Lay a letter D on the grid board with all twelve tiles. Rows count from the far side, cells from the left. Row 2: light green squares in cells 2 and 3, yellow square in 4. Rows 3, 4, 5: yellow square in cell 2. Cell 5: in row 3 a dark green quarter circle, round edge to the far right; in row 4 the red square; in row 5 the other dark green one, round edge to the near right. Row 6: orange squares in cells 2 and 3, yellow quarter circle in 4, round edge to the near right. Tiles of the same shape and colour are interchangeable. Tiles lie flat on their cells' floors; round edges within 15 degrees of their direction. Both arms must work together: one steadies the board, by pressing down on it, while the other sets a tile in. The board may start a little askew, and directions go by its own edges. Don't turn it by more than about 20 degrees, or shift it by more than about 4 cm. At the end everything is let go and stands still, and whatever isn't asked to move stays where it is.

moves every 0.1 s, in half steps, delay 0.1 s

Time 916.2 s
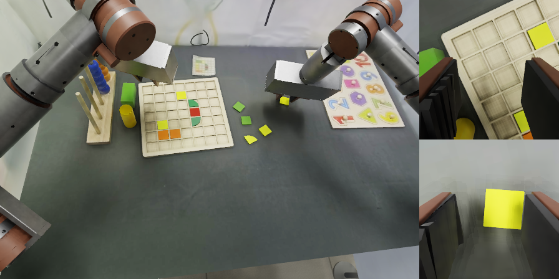C562 R561636354508593535598499481031e617579282 L472618347510593536596500473032e420586269

R506496508e501496503
R499500502
hold
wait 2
R502508501e503504499
R501522503e499506496
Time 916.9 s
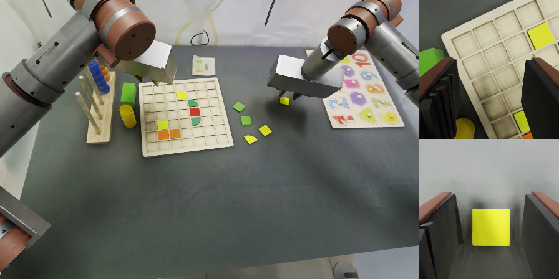C562 R562636356509593536598499478031e617577283 L472618347510593536596500473032e420586269

R501524503e498506495
R500512500e499502497
hold
hold
hold
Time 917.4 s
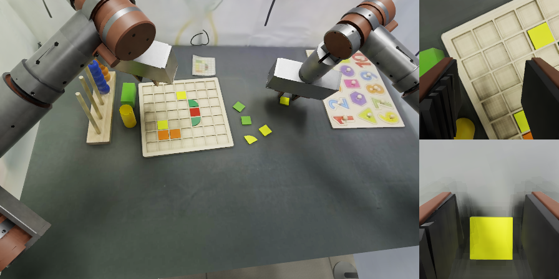C562 R562638356509593536598499478031e617578283 L472618347510593536596500473032e420586269

hold
R501500498
R501504498
R501506498
R499504497
R501504498
R501502498
R501504498
R499506497
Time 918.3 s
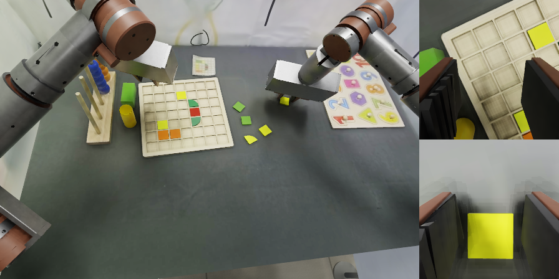C562 R562640356509593536598499478031e617578282 L472618347510593536596500473032e420586269

R501504498
R501504498
hold
R500504500
hold
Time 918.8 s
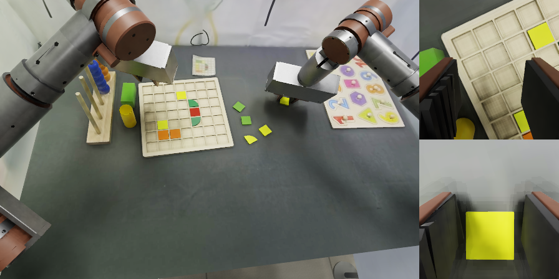C562 R562641356509593536598499478031e617579282 L472618347510593536596500473032e420586269

R500504500
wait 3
R501500498
R501498498
hold
R501500498500500500490
R501498498500500500490
R500500500500500500495
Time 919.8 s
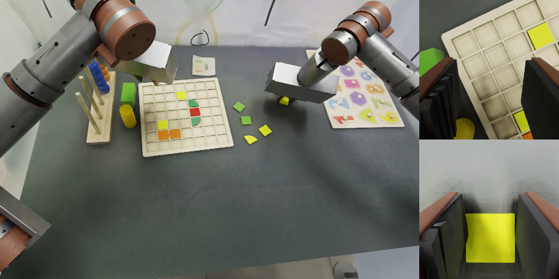C562 R562641356509593536598499478025e617579282 L472618347510593536596500473032e420586269

hold
hold
R500482500500500500506
R500464500
R489456477500516500500
R480454455500530500500
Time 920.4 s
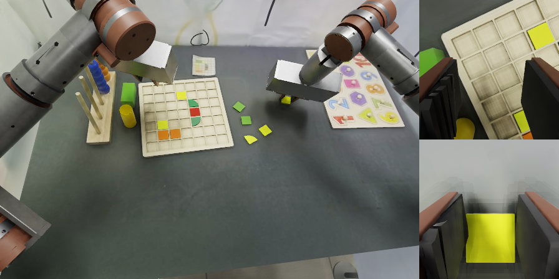C562 R562636353512593535596498472025e616578282 L472618347510593536596500473032e420586269

R485474471500518500500
R494494494
R500500500
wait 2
R494502492e501502498
R476502471501502503500e498500499
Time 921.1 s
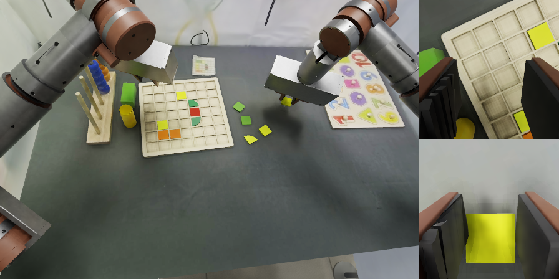C562 R560632349514593534593498464025e613577282 L472618347510593536596500473032e420586269

R459504448501504503500e496496499
R453508429499504502500e492494499
R453512416499504502500e494494500
R464518414500506500500e494492500
R477518420501506498500e494492500
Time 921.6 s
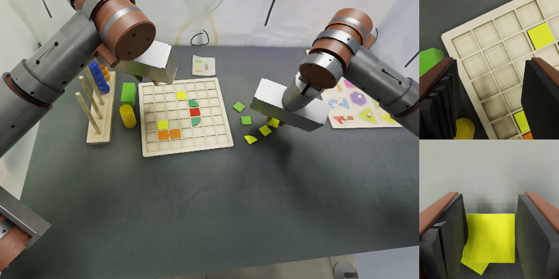C562 R548636329514593533591500459025e611576281 L472618347510593536596500473032e420586269

R488516437501504496500e494494500
R494508462e496496501
R498502487e497498501
hold
hold
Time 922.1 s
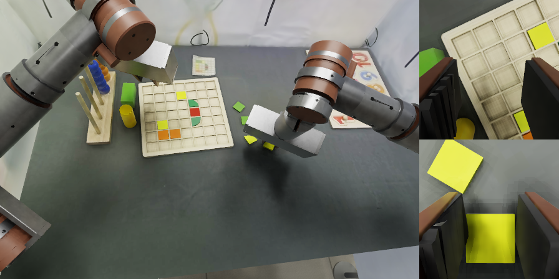C562 R547638320516593533590499457025e611575281 L472618347510593536596500473032e420586269

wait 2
R500506500
R500514500
R500514500
R500510500
R500508500
R500504500
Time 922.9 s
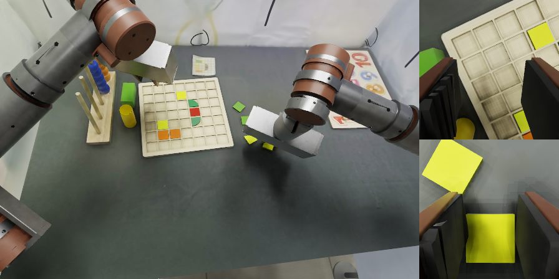C562 R547640320516593533590499457025e611575281 L472618347510593536596500473032e420586269

R500502500500500500514
R500502500500500500506
hold
hold
hold
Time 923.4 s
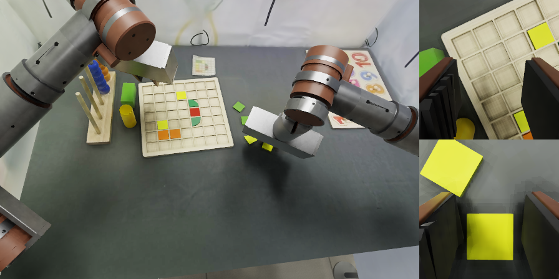C562 R547640320516593533590499457031e611575281 L472618347510593536596500473032e420586269

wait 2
R501470498
R500440500
R499460504
R499490502
hold
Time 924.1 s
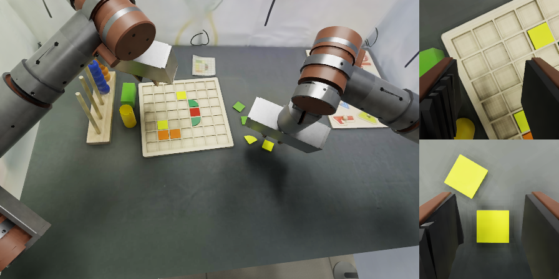C562 R546632320516593533590500457031e611573283 L472618347510593536596500473032e420586269

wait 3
R498500499e498500499
R494502500498490499500e501504498
R490504499496480501500e505510498
R488508498493472502500e510514495
R484510499493466502500e513518494
R482510498496462501500e513520494
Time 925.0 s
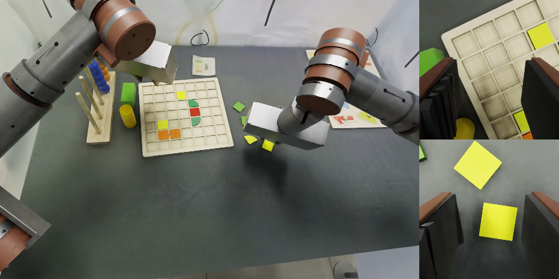C562 R544634320509594532597498478031e613576282 L472618347510593536596500473032e420586269

R481508500497456501500e515522493
R480506502497454503500e518524491
R482506502499454502500e518524489
R484504505501456503500e517524489
R485502506503458503500e517522489
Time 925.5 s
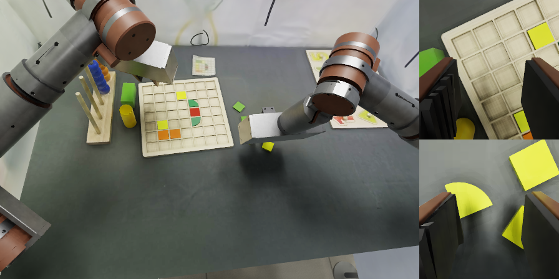C562 R538635320493595531598500522031e617581280 L472618347510593536596500473032e420586269

R489500507504462501500e516520491
R494500506504468499500e511516491
R494500506506474502500e513514492
R494500504504480501500e510512495
R499500502503488499500e503506497
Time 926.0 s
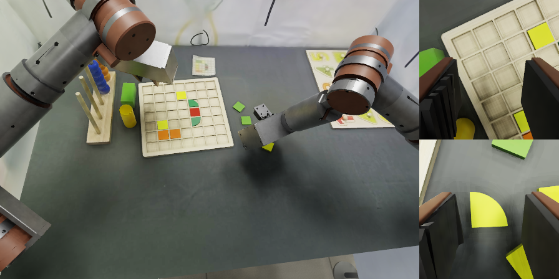C562 R535635322482593532587500550031e620586278 L472618347510593536596500473032e420586269

Re503502499
hold
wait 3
R497508501e499502497
R497524503e498506493
R499530504e498508493
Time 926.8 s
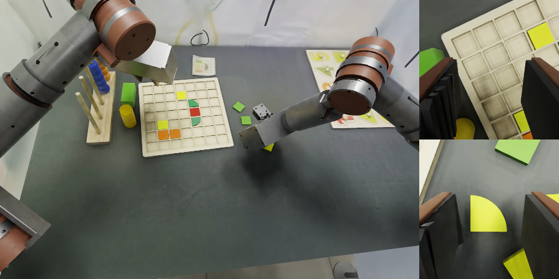C562 R535637323481593532586499551031e621586277 L472618347510593536596500473032e420586269

R499514502e499504496
hold
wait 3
R499502497
R499504497
R499504497
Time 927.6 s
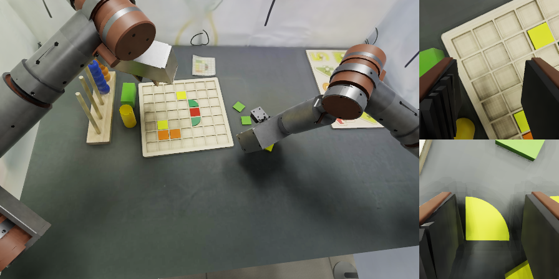C562 R535639323482593532586499551031e620587276 L472618347510593536596500473032e420586269

hold
R498502499
R500504500
R500504500
R500506500
R500504500
R500504500
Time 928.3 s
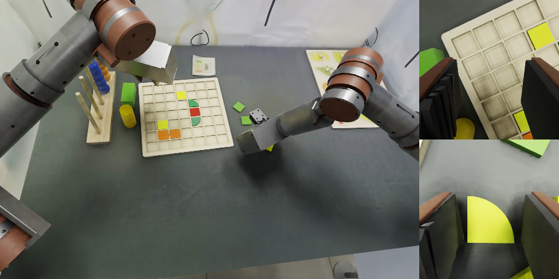C562 R535640323482593532586499551031e620588276 L472618347510593536596500473032e420586269

R500504500
R500504500
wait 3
R500498500
R503496499
hold
R498500499500500500489
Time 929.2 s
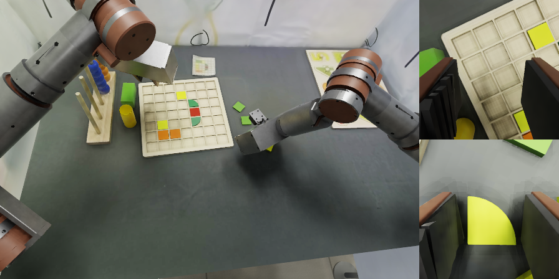C562 R534640323481593532586500551031e620588275 L472618347510593536596500473032e420586269

R500500500500500500489
hold
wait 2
R500482500500500500506
R500464500
R497462503500516500500
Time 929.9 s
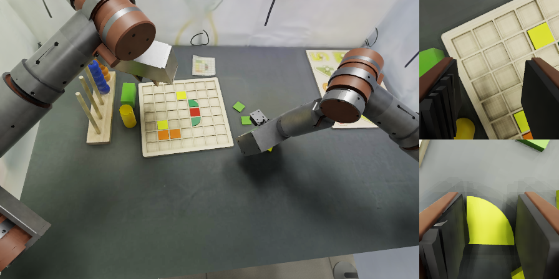C562 R535638322482593532586499552024e619587276 L472618347510593536596500473032e420586269

R495464509500532500500
R492478504502518501500
R496494501
hold
hold
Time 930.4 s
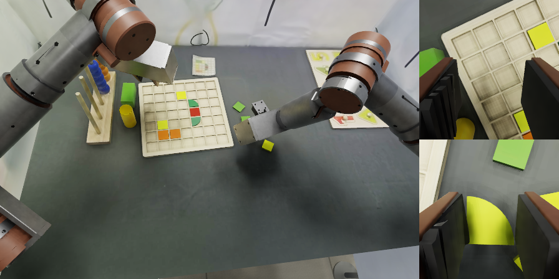C562 R534633323486593534592499539024e615584277 L472618347510593536596500473032e420586269

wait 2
R498500499497504501500e497496501
R493504495497512501500e490488505
R490510492496522501500e482476511
R489512494496532499500e474466514
R492512499498538499500e468460514
R494510504498542499500e468456514
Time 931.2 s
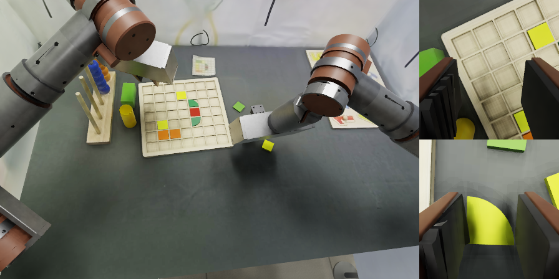C562 R533636322495594533599500515024e611579279 L472618347510593536596500473032e420586269

R501506509503542499500e468454514
R504500512505538498500e473460512
R507498515505530498500e478468507
R503496510504518501500e490480505
R501498503502506501500e497494503
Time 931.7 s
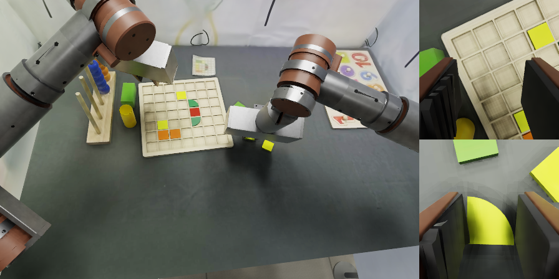C562 R534637324507593536599499484024e605571281 L472618347510593536596500473032e420586269

hold
hold
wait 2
R500508500
R500514500
R500514500
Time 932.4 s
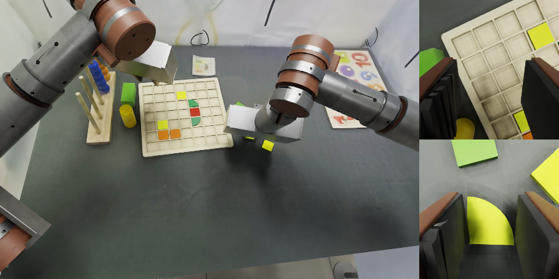C562 R534638325507593537599499484024e605570281 L472618347510593536596500473032e420586269

R500512500
R500508500
R500506500
R500502500500500500514
R501500498500500500506
